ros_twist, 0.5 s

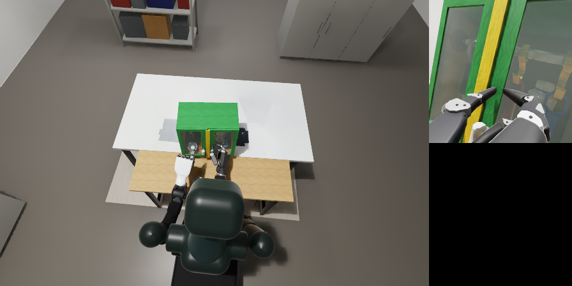R 504 13 219, 76 61 23, 56 -79 25, 8, tips 20 77 203, 16 109 200, 3 69 135, -20 76 137, -43 84 138. L 420 113 238, 91 -33 -26, 26 -2 96, 43, tips 6 83 186, 9 145 181, 20 97 133, 42 104 129, 65 111 125. Camera -82 -16 1277, 49 2 -87, 9 -100 2

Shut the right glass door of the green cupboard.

right_twist: {linear: {x: 0.004, y: -0.010, z: -0.004}, angular: {x: 0.00, y: 0.00, z: -0.01}}
right_gripper: {position: 0.007}
right_thumb: {thumb_x: 0.000, thumb_y: 0.000, thumb_z: 0.000}
right_index: {index_x: 0.000, index_y: 0.000, index_z: 0.000}
right_middle: {middle_x: 0.000, middle_y: 0.000, middle_z: 0.000}
right_ring: {ring_x: 0.000, ring_y: 0.000, ring_z: 0.000}
right_little: {little_x: 0.000, little_y: 0.000, little_z: 0.000}
left_twist: {linear: {x: 0.000, y: 0.000, z: 0.000}, angular: {x: 0.00, y: 0.00, z: 0.00}}
left_gripper: {position: 0.048}
left_thumb: {thumb_x: 0.000, thumb_y: 0.000, thumb_z: 0.000}
left_index: {index_x: 0.000, index_y: 0.000, index_z: 0.000}
left_middle: {middle_x: 0.000, middle_y: 0.000, middle_z: 0.000}
left_ring: {ring_x: 0.000, ring_y: 0.000, ring_z: 0.000}
left_little: {little_x: 0.000, little_y: 0.000, little_z: 0.000}
